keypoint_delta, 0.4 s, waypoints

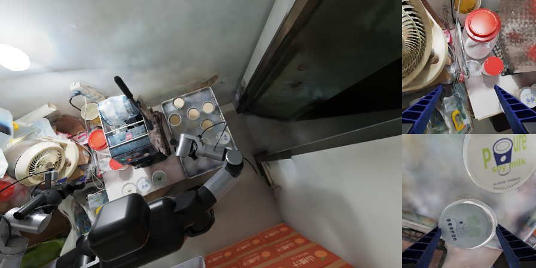R -79 1143 118, 6 100 6, 70 0 -72, 93. L -654 909 -47, -6 84 54, 100 1 9, 103. Camera 1217, 0 98 20, 100 0 0

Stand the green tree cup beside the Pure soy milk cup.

R500473500503500496496500504
